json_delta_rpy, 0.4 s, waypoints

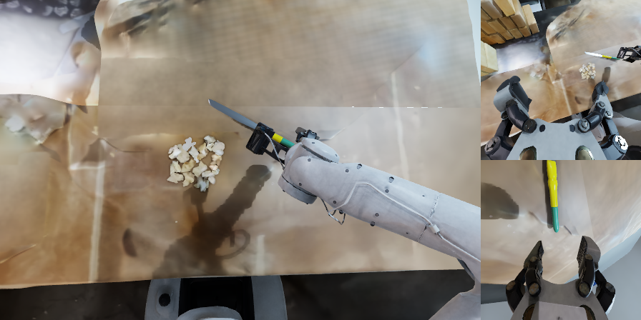R 470 -218 122, 39 -17 -90, 79 -43 43, 69. L 360 344 486, 77 -23 -59, -28 -96 1, 120. Camera 294 -5 877, 19 -8 -98, -2 -100 8

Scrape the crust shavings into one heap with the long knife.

{"done": true}
